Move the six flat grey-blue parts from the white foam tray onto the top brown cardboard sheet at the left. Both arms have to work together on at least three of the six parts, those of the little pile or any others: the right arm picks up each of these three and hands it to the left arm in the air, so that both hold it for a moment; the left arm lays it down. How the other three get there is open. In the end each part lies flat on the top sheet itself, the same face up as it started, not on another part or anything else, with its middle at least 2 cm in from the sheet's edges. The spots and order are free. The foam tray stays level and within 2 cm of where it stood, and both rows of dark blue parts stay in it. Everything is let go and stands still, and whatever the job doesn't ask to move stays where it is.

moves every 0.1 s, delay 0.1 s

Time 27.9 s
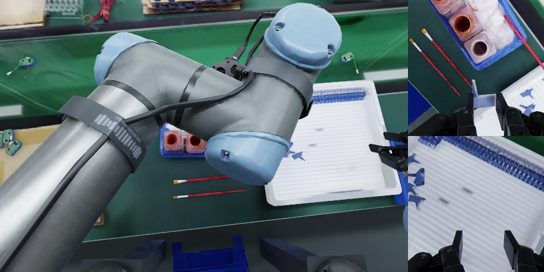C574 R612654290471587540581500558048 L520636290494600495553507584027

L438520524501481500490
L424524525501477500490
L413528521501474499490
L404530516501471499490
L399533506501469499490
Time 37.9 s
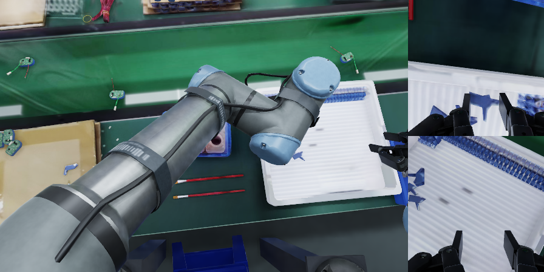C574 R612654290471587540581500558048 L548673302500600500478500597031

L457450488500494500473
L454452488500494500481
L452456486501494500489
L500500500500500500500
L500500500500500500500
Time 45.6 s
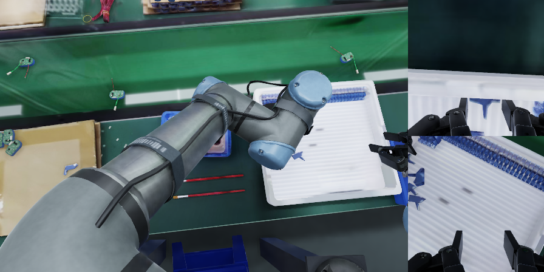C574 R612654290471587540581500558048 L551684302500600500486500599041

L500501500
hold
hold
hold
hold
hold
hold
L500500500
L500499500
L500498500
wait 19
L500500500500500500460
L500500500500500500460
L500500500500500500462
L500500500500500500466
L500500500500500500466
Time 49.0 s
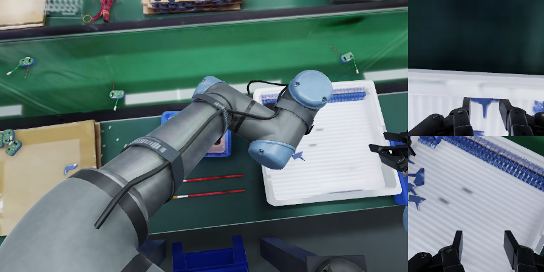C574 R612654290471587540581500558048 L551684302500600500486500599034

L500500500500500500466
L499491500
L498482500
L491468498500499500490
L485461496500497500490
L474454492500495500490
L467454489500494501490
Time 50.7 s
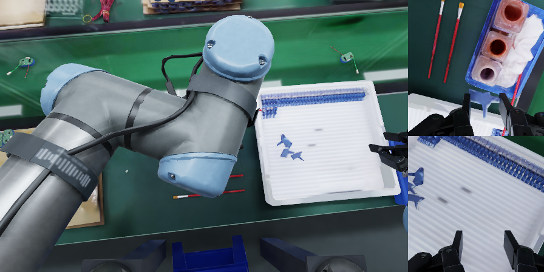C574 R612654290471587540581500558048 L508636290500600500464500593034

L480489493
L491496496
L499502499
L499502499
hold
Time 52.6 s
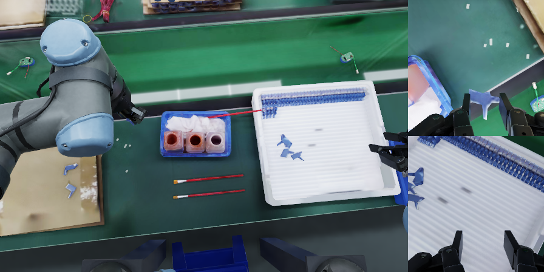C574 R612654290471587540581500558048 L446660307500600500407500538034

L395549478500457500490
L410542470500461500490
L427534469500467500490
L447525473500475500490
L468515482500485500490
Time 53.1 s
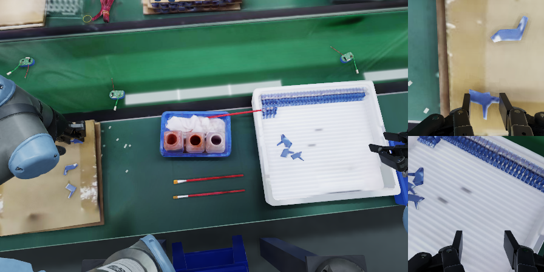C574 R612654290471587540581500558048 L404680297500600499403500478034

L486507492500493500490
L497502499
hold
hold
hold
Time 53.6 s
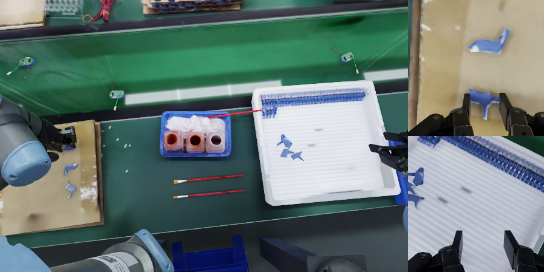C574 R612654290471587540581500558048 L398683294500600499405500468034

hold
L500499500501501500514
L500499500501501500510
L500499500500500500510
hold
L502492500
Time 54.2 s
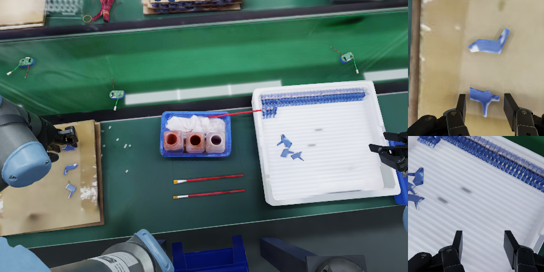C574 R612654290471587540581500558048 L399683294500600500405500469045

L505485499
L515473498501501499500
L523468498
L534462497501502497500
L539462496500502497500
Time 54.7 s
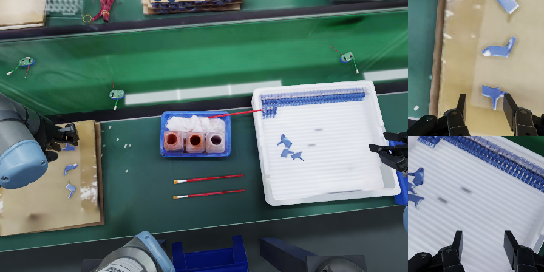C574 R612654290471587540581500558048 L404674293502600500405501469044

L544462494500503496500
L545464494500503496500
L546465494501503496500
L547466495501502496500
L548467495500502496500
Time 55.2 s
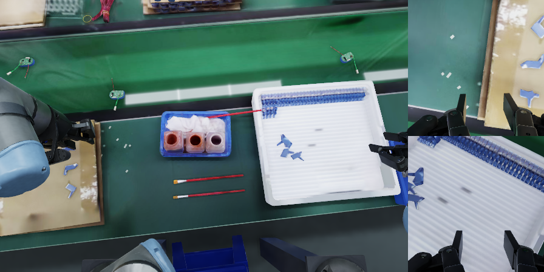C574 R612654290471587540581500558048 L424658290508600500404507473044

L547468494500502496500
L541472495500503497500
L535477495501502497500
L520487498
L509494499
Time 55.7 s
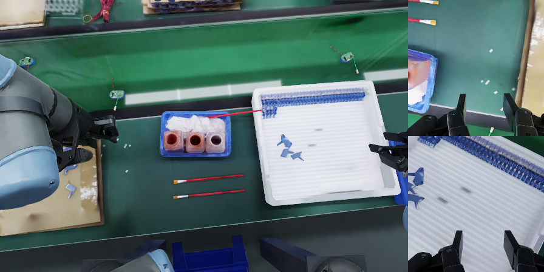C574 R612654290471587540581500558048 L443645288513599499404512477044

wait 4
R496502502499500500500
R486509506495499500500
R472518512490498499500
R457526517485497497500
R445532518483496493500
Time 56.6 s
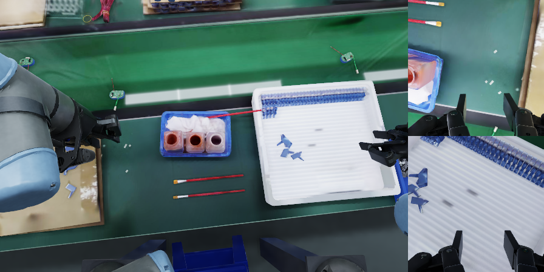C574 R605658292471590533581504559048 L444645288514599500404513477044

R436536516482496490500
R431537511483495487500
R430536506485495486500
R433533501488495485500
R442529498492496486500
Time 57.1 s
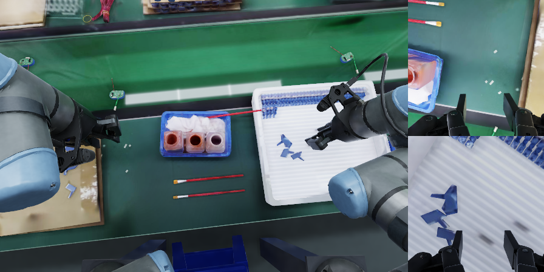C574 R577673298487599507577506563048 L444645288514599500404513477044

R454522496495496488500
R471514496497497492500
R487506498499499496500
R497502500
hold
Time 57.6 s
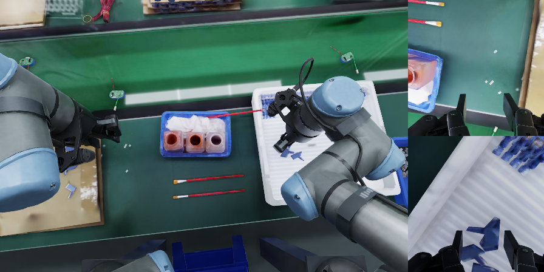C574 R561681297500600500575500566048 L444645288514599500404513477044

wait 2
R500501500
R500502500
R500503500
R500503500
R500503500
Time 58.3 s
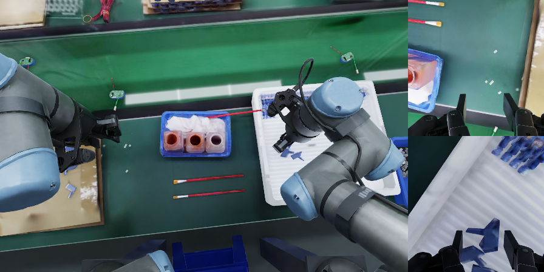C574 R561682297500600500575500566048 L444645288514599500404513477044

R500503500
R500503500
R500503500
R500503500
R500503500
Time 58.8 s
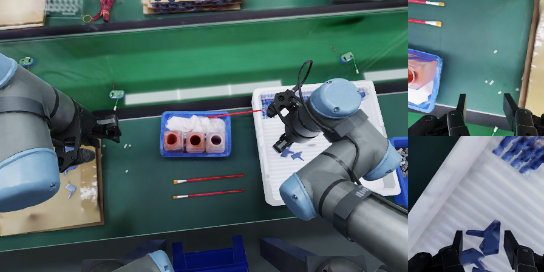C574 R561683297500600500575500566048 L444645288514599500404513477044

R500503500
R500503500
R500503500
R500503500
hold
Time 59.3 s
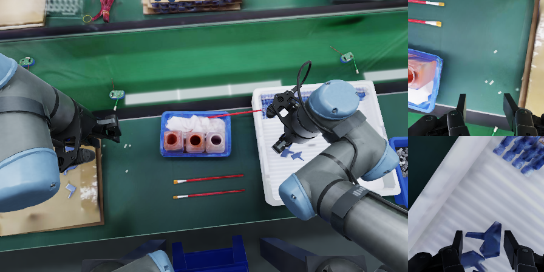C574 R561684297500600500575500566048 L444645288514599500404513477044

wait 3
R500501500
hold
hold
R500501500
hold
hold
R500500500
hold
R500499500
R500498499
R500497499
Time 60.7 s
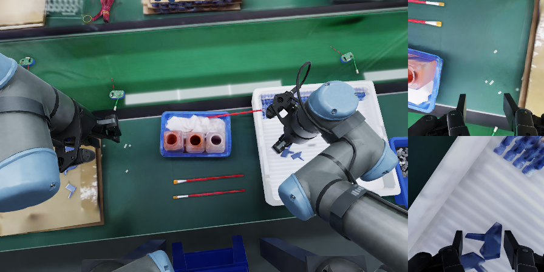C574 R561685297500600500575500566048 L444645288514599500404513477044

R500498500
hold
hold
hold
hold
R500499501
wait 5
R500500500500500500460
R500500500500500500460
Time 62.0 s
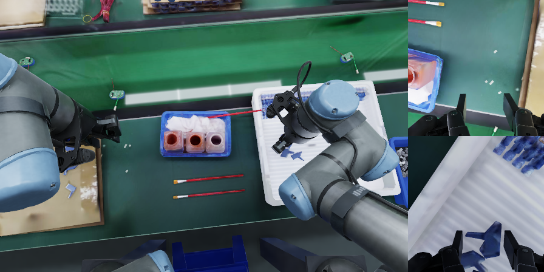C574 R561684297500600500575500566048 L444645288514599500404513477044

R500500500500500500460
R500500500500499500460
R500500500500500500460
R500500500500500500460
R500491499
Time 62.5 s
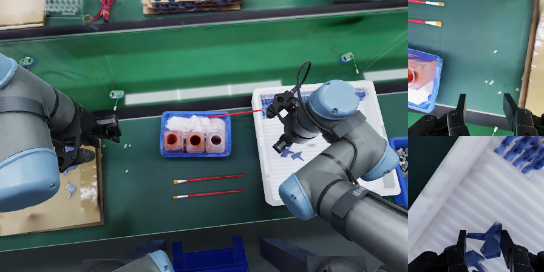C574 R561684297500600500575500566040 L444645288514599500404513477044

R501482498
R501472496502496504490
R502470494504493507490
R503470491507490512490
R504472490508488513490
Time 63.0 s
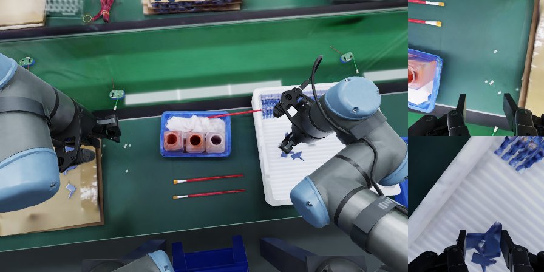C574 R562674295495600503571502570040 L444645288514599500404513477044

R504476490509487515490
R503479490509486515490
R503482490510487515490
R503482490510487515490
R503483489509487515490
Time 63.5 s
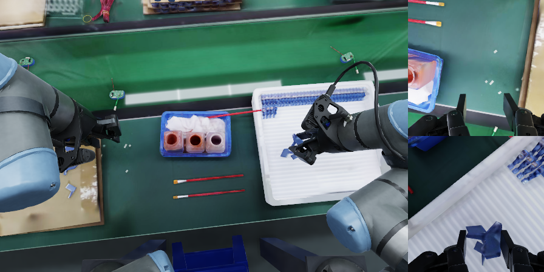C574 R563664291471595514555505583040 L444645288514599500404513477044

R503483489509487515490
R504483488509486515490
R504482488510487515490
R504485489509488513490
R503488491508490512490
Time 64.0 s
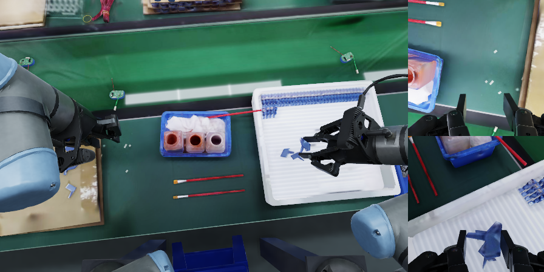C574 R565656286446582518536502593040 L444645288514599500404513477044

R502494495504493507490
R500498498501497503490
hold
hold
hold
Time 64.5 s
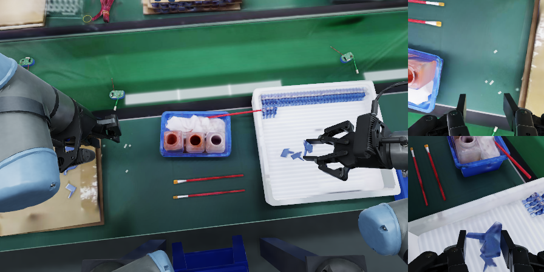C574 R565654284438577518529500596040 L444645288514599500404513477044

hold
L507501505500501499500
L529503518503504495500
L562506534506508489500
L598508544507512482500
L629508543506515477500
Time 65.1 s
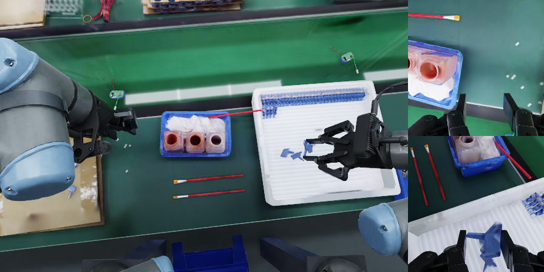C574 R565654284438577518529500596040 L458646295522598503404522484044

L653507531505518473500
L604504514503512482500
L609504500500513481500
L620503485498515479500
L607503485498514481500
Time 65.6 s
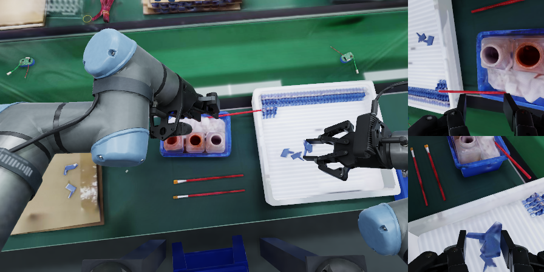C574 R565654284438577518529500596040 L512649304553585499415553506044

L595501473497512483500
L588500466495512485500
L604501454494515483500
L564501467495510489500
L528500484498504495500
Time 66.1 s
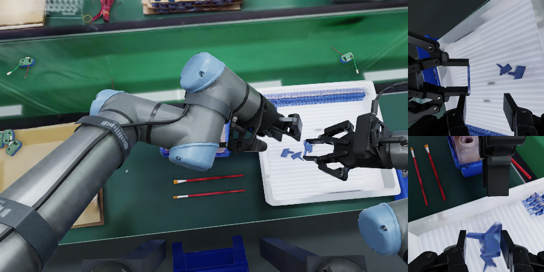C574 R565654284438577518529500596040 L557649289572567480436575518044

L506500497
hold
hold
hold
L504504499
L511511497
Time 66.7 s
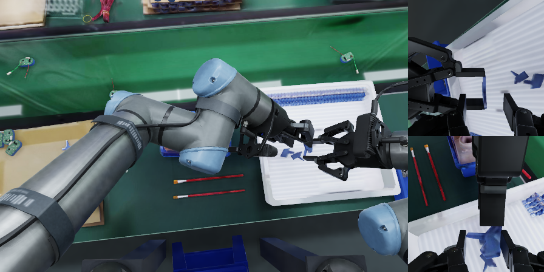C574 R565654284438577518529500596040 L562649287573564478438577518044

L514514495
L509510496
L503504498
hold
hold
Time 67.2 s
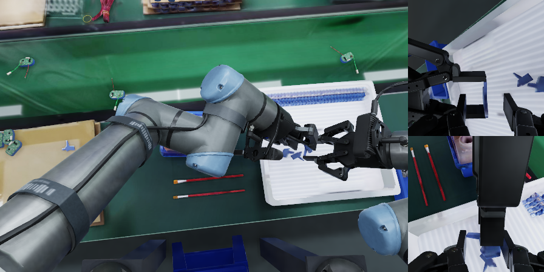C574 R565654284438577518529500596040 L565653286573564478438577518044

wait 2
L500501500500500500460
L500500500500500500460
L500500500500500500460
L499500500500500500473
L499500500500500500488
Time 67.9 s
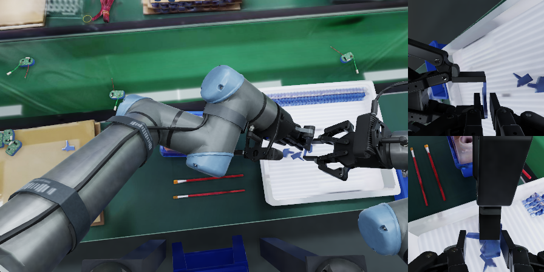C574 R565654284438577518529500596040 L565653286573564478438576518008

hold
hold
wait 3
R501500500500500500514
R501500500500500500508
R501500500500500500508
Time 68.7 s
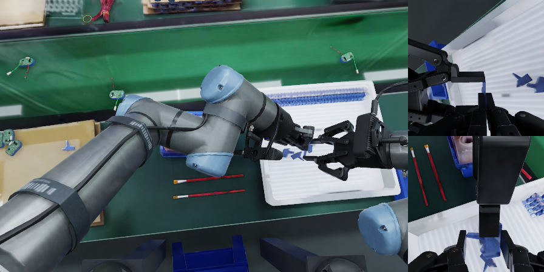C574 R565654284438577518528500596042 L565653286573564478438576518003

hold
hold
hold
L493494502
L487489503
L474480505500497500497
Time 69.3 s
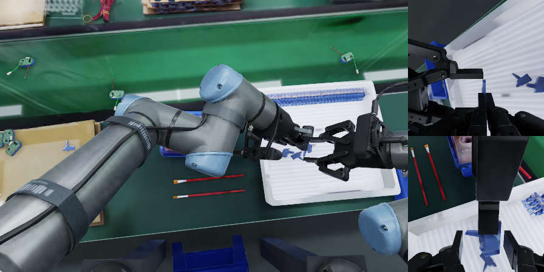C574 R565654284438577518528500596048 L564652286573564478438576518003

L467475505500493500497
L457469505500488500497
L453467505500485500497
L449466505500484500497
L449466504500484500497
